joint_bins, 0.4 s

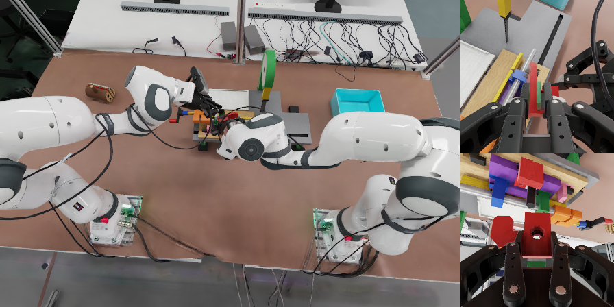R joints 84 2 -19 -126 -67 149 -86, 340 33 298, 67 29 -68, -42 91 -2, 37. L joints -35 -15 -14 -139 -68 157 68, 365 52 350, 18 -71 -68, -91 -39 17, 18. Camera -163 -22 1113, 41 2 -91, 7 -100 1

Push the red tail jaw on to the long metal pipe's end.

128 128 128 128 128 128 128 0 129 126 128 127 129 127 127 50
